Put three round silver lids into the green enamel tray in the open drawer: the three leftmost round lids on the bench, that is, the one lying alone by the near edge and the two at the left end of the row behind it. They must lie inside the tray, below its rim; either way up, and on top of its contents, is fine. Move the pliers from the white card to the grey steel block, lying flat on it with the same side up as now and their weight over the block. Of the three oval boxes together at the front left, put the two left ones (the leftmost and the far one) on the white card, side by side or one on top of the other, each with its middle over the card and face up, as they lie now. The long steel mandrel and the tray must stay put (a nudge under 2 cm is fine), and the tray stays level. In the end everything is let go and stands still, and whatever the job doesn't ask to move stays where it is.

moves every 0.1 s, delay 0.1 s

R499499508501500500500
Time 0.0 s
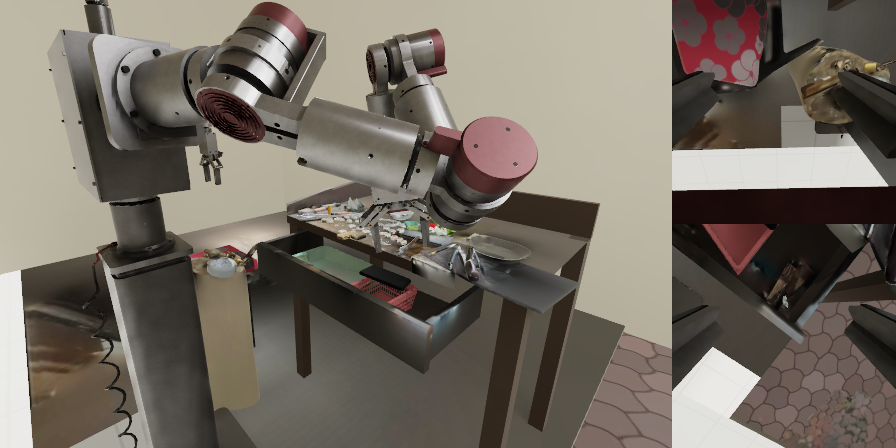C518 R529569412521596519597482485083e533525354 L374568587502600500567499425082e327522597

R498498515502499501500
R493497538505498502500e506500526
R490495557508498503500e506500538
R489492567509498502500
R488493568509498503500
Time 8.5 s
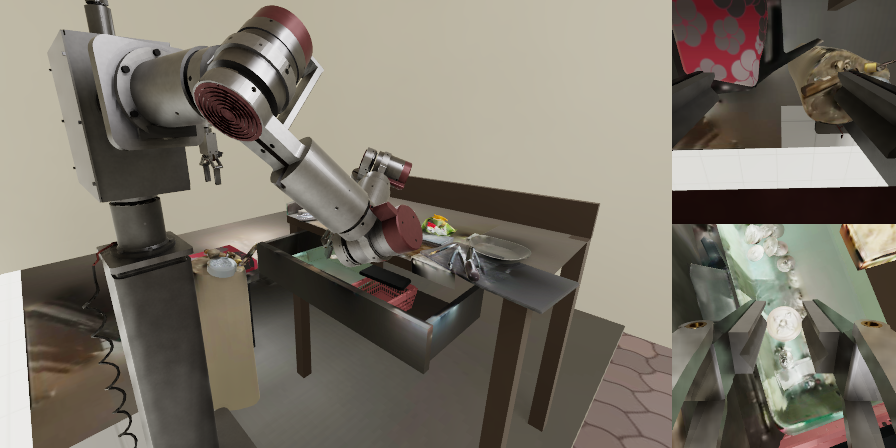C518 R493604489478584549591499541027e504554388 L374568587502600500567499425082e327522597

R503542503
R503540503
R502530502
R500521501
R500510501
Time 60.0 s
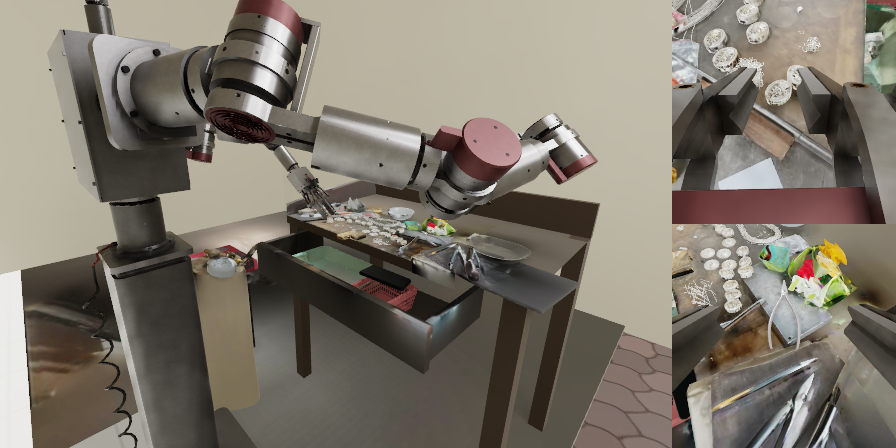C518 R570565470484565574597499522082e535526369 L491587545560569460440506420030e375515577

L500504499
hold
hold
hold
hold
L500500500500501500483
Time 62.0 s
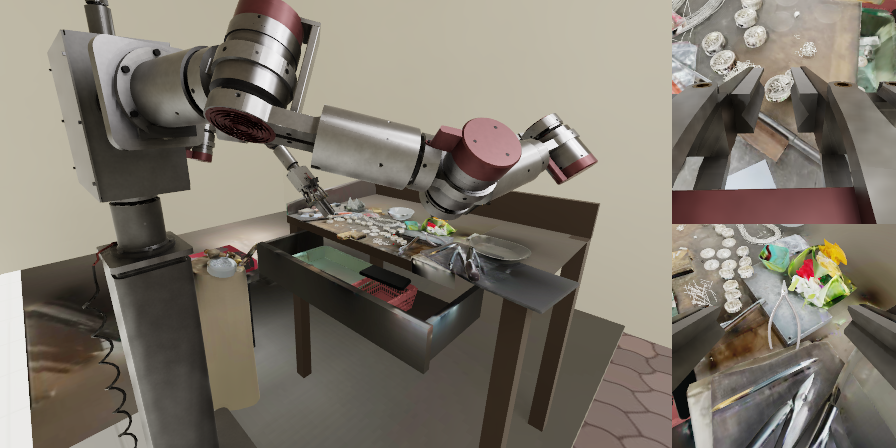C518 R570565470484565574597499522082e535526369 L491585544560570460442504419020e373515579

L484492527500479501500
L480499532502479500500
L487499522502486499500
L485499523502484500500
L483501524500480501500
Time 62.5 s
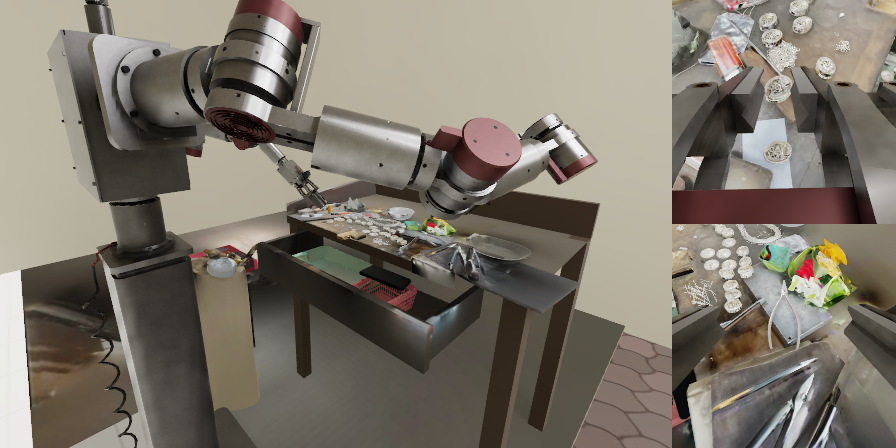C518 R570565470484565574597499522082e535526369 L485580556569570481472501404020e362512589

L484503524501483500500
L491507514500490500500
L496510506501496500500
L499509502
L500508500500500500490
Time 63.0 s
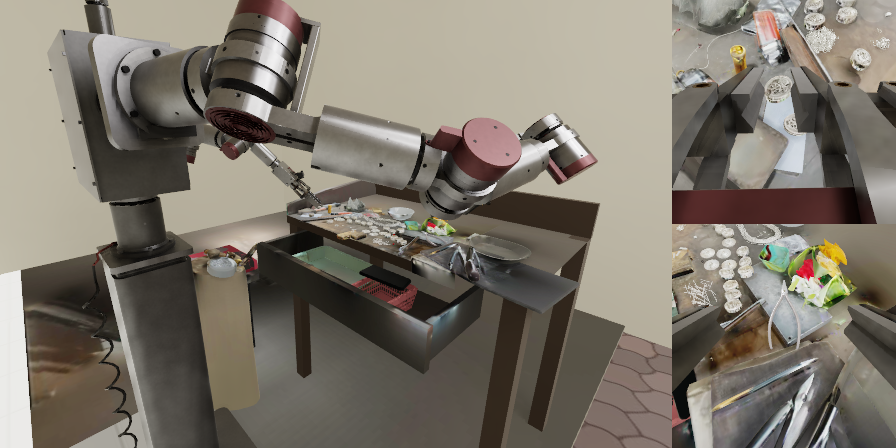C518 R570565470484565574597499522082e535526369 L480582563572570496493501400021e356517590

L500505499
L500502499500500500504
hold
hold
hold
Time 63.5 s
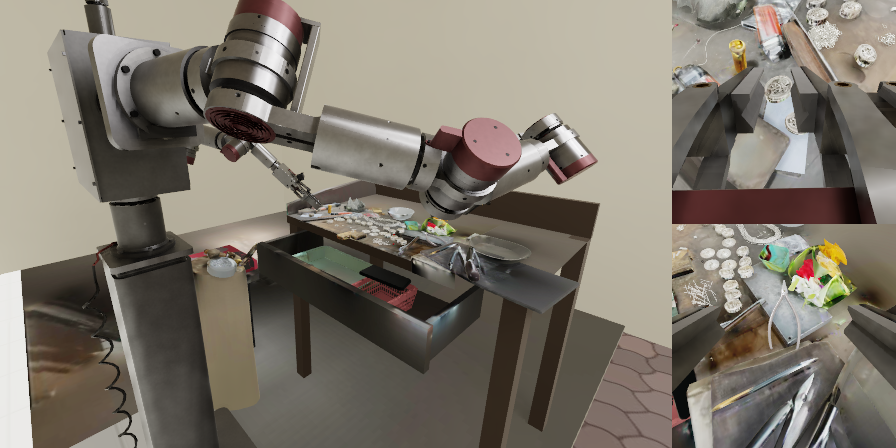C518 R570565470484565574597499522082e535526369 L480584563572570496493501400020e356519589

hold
L501504500
L502507500
L502510499
L502511499
L501508499
L500504499
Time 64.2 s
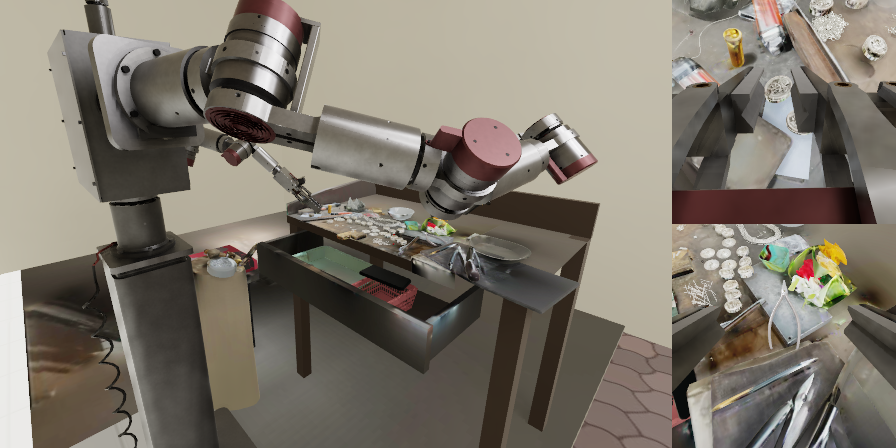C518 R570565470484565574597499522082e535526369 L481588564572570496494501400021e357520588

L500502499500500500514
L500501500500500500507
hold
hold
hold
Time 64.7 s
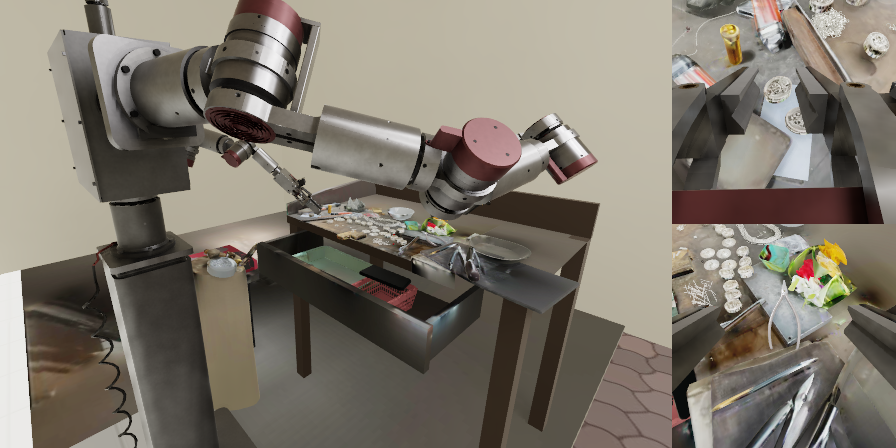C518 R570565470484565574597499522082e535526369 L481588563572570496494501400028e357520588

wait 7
L500494500
L500489500
L500475500
L500462500
L494457502500500500540
L487459503500500500540
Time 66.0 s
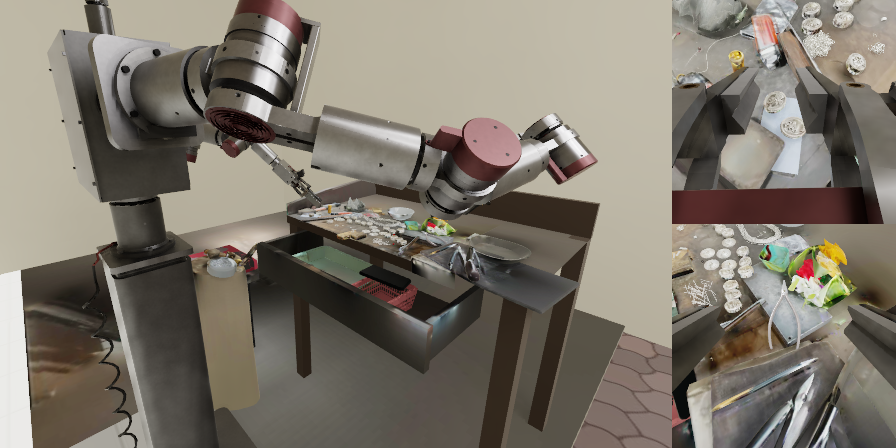C518 R570565470484565574597499522082e535526369 L480578562571570496493501400034e357516591

L481474503500500500540
L479487503500500499524
L484496503501500500512
L490500503
L496500501
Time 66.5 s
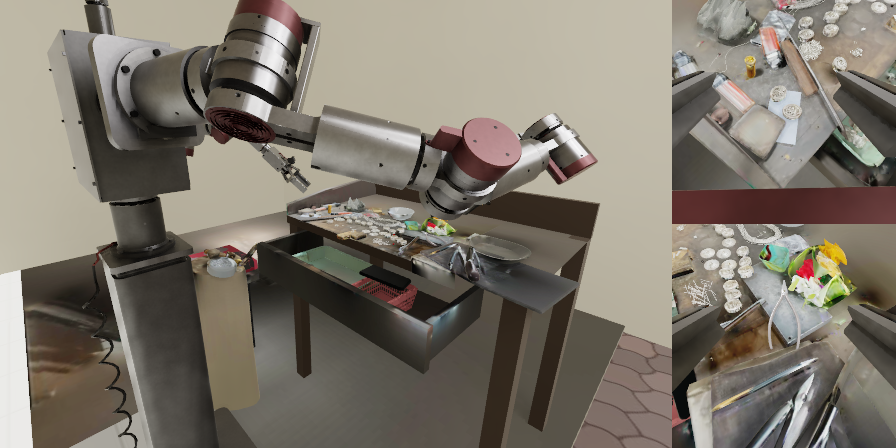C518 R570565470484565574597499522082e535526369 L472568563571570496493501400081e351511595

hold
hold
hold
hold
hold
